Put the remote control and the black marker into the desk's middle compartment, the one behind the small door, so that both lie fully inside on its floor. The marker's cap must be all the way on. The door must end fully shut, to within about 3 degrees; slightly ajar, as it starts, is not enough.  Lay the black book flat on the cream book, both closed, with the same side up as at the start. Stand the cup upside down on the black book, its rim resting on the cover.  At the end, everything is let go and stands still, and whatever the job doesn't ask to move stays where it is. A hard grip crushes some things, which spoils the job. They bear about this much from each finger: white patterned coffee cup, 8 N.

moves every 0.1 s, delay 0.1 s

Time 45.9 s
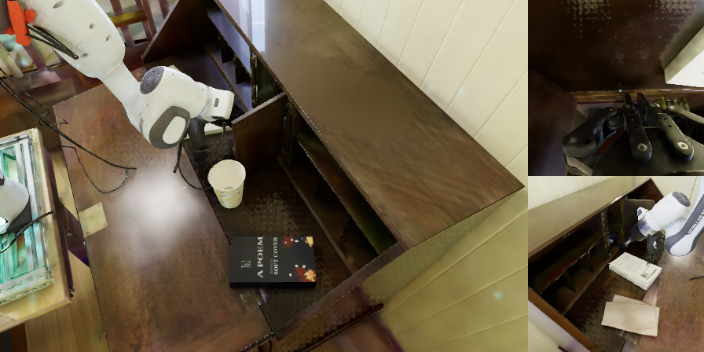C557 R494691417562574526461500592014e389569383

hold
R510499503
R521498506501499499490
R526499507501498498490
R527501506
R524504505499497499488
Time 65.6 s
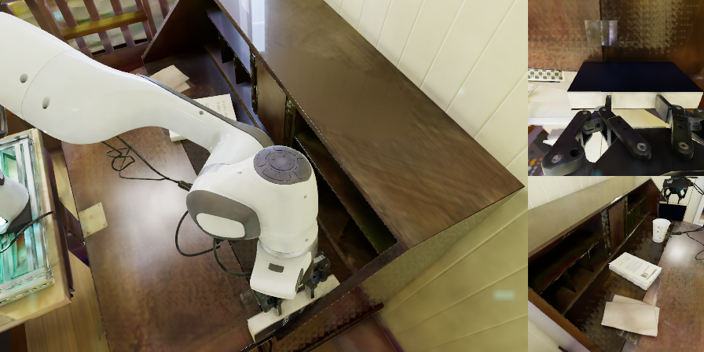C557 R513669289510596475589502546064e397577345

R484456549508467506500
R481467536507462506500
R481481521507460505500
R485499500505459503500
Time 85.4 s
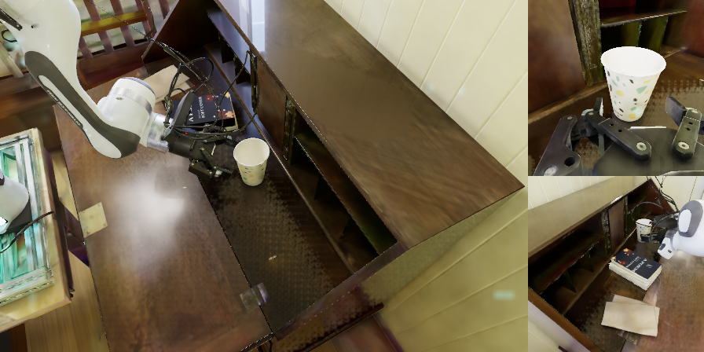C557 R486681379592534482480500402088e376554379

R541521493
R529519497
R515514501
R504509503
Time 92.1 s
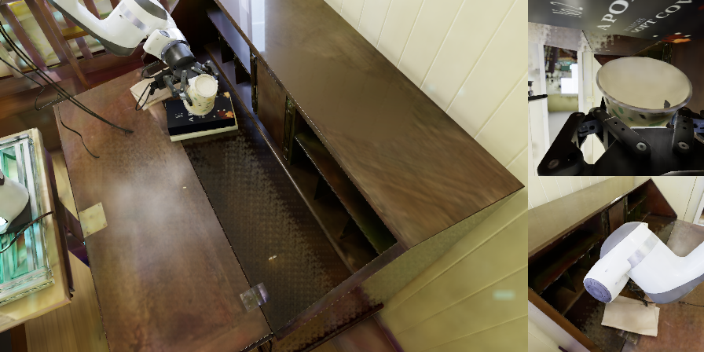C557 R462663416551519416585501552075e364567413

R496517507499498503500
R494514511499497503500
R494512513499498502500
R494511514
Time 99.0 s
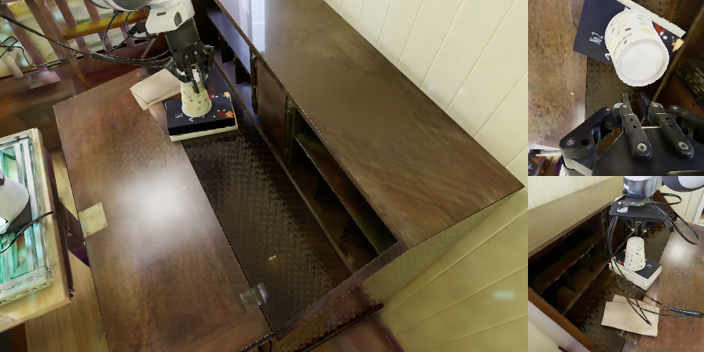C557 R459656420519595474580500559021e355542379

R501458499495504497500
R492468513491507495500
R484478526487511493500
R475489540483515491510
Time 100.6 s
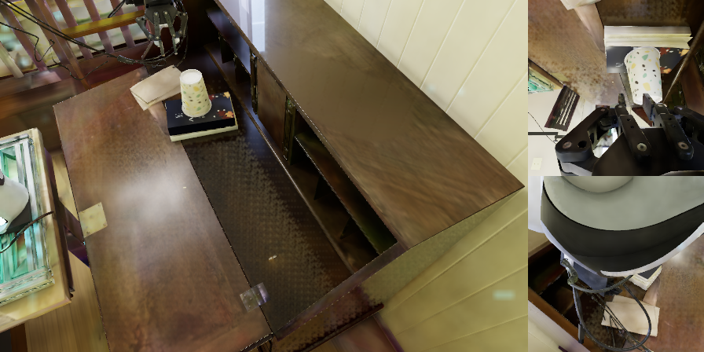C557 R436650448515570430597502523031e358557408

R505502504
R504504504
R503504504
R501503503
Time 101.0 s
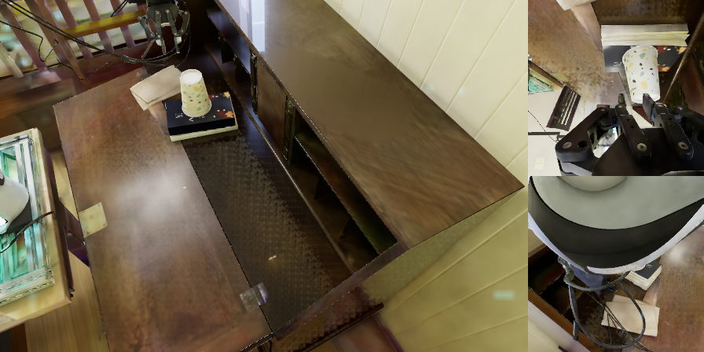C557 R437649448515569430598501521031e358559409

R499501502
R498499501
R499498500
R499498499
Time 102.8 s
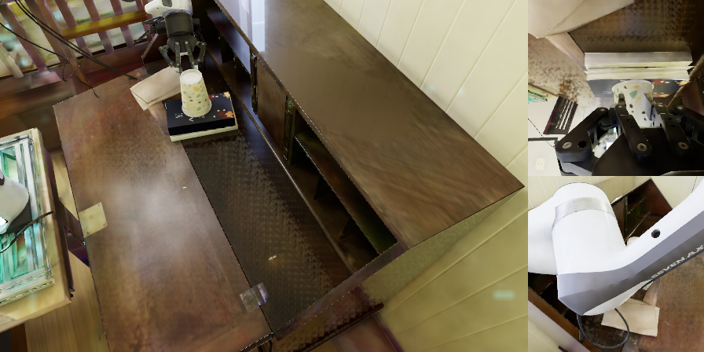C557 R444673448513566426598502519031e366573418

R511514492
R510511489
R508509487
R507507486
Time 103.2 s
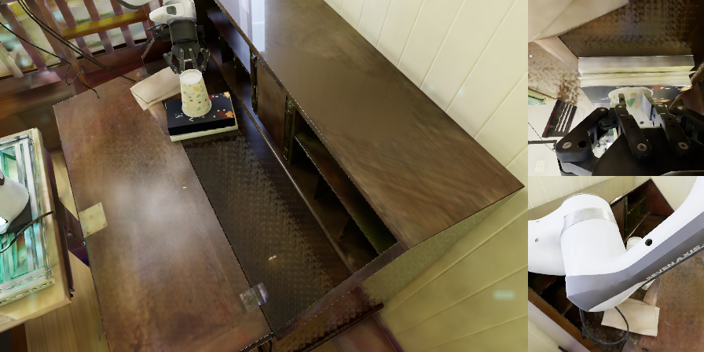C557 R447677445513566426598502518031e367575418

R506504486501498499500
R506502486501497498500
R505500487502497498500
R505500488502497498500
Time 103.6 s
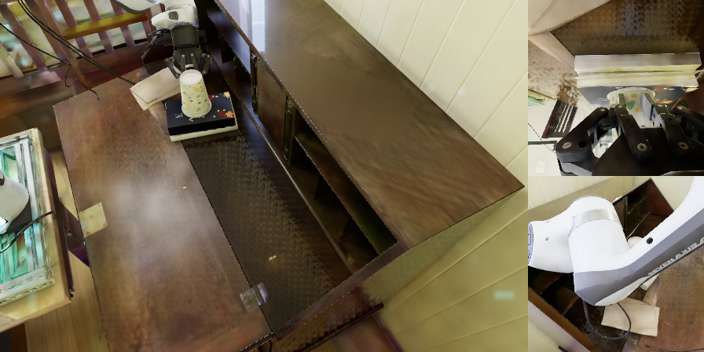C557 R448678442512566426598502518031e368574417

R504499493501497498500
R504499497501497498500
R501490512501497498500
R498481526501497498500
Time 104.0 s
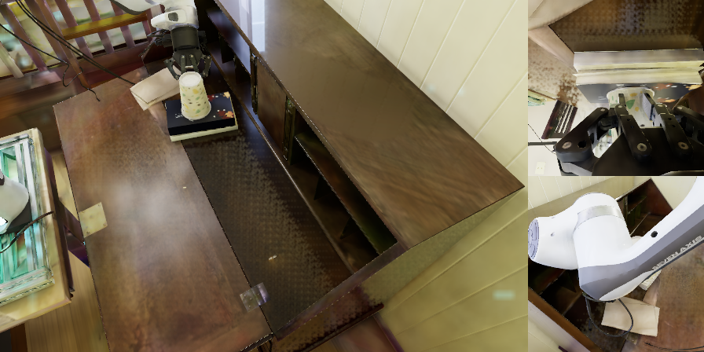C557 R448678440512567426598502517031e367573416

R497471534500497498500
R495465535500497499500
R496457534
R497452532
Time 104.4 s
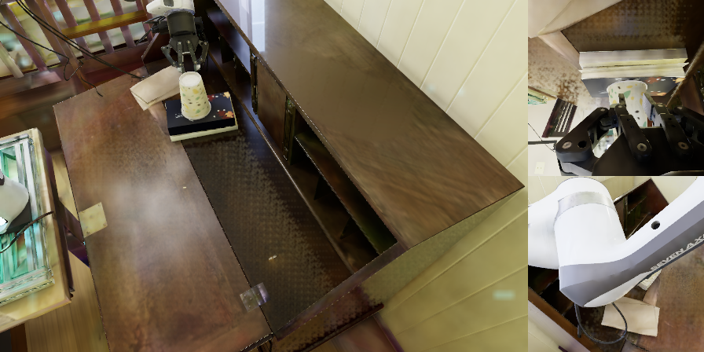C557 R446670448514567427598500519031e365572417

R499458525499499501540
R500468519500499501540
R501484511500499501540
R501495505500499501540
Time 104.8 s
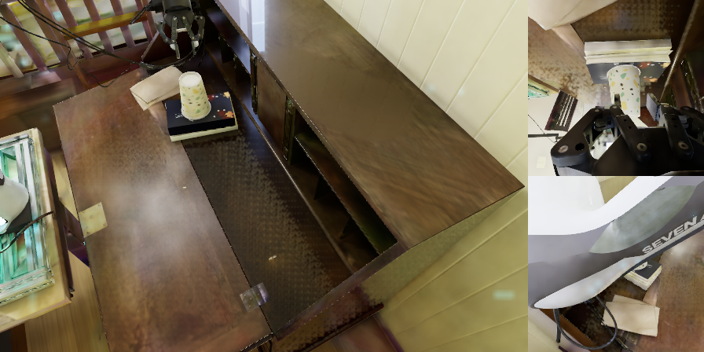C557 R445657456515567427598499520047e364572418

R501501502499499502537
R501503502499499502529
R501503502499499502520
R502503503500499501512
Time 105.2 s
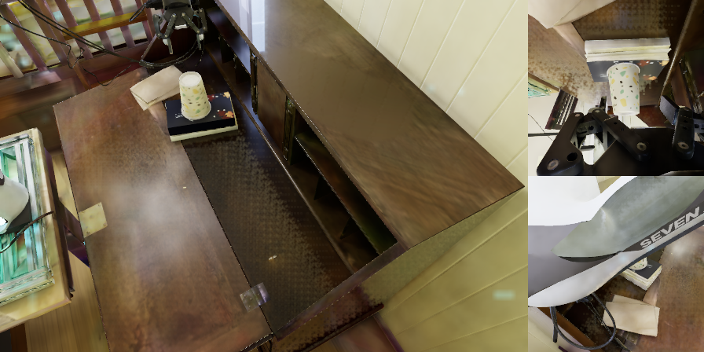C557 R445656456515567427598499520081e364572418

R502503503
R502503502
R502503501
R502502500
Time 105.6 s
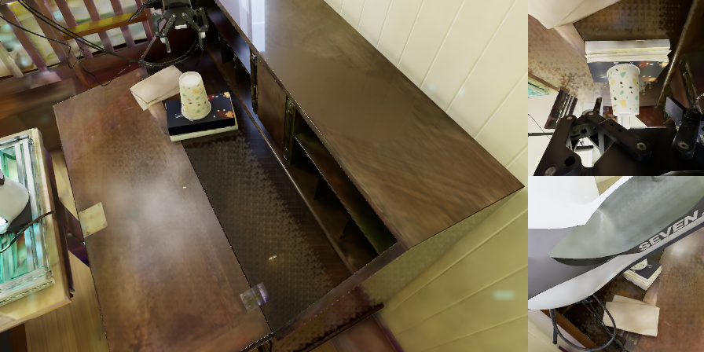C557 R445657456515567427598500520088e364573418

R502501500
hold
hold
hold
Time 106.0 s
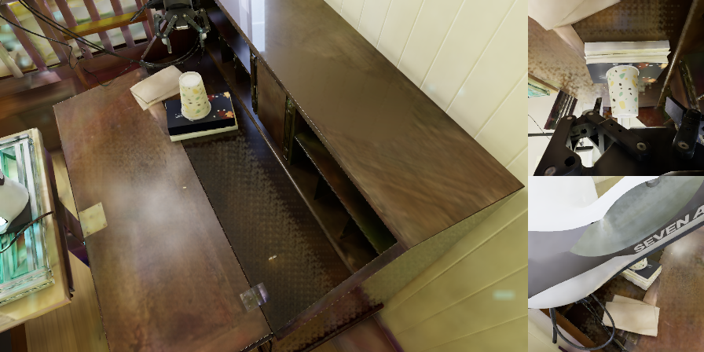C557 R445657457515567427598500520088e364574419

hold
hold
hold
hold
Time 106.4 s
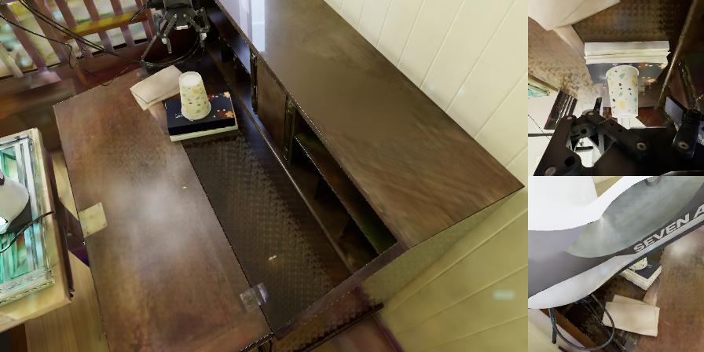C557 R445657457515567428598500520088e364574419

hold
hold
hold
hold
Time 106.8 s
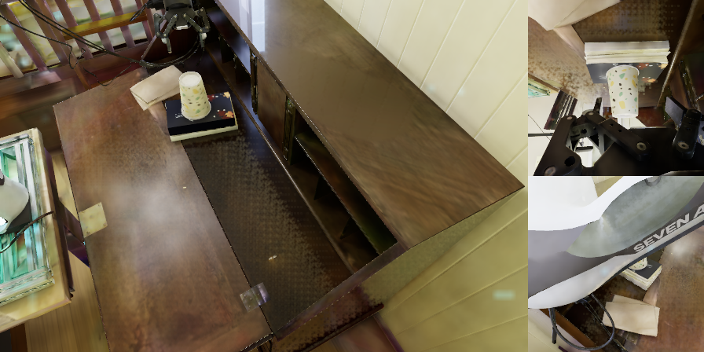C557 R445657457515567428598500520088e364574419

hold
hold
hold
hold
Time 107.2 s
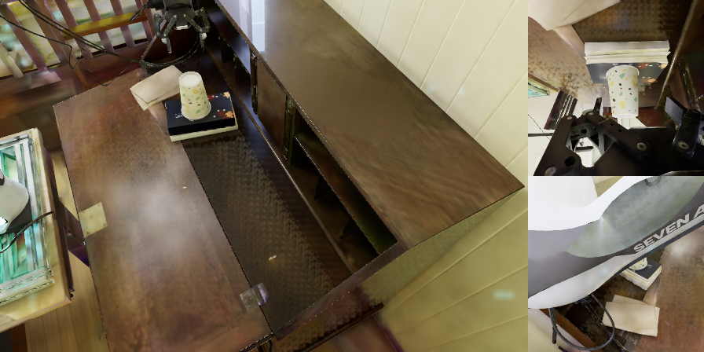C557 R445657457515567428598500520088e364574419

done
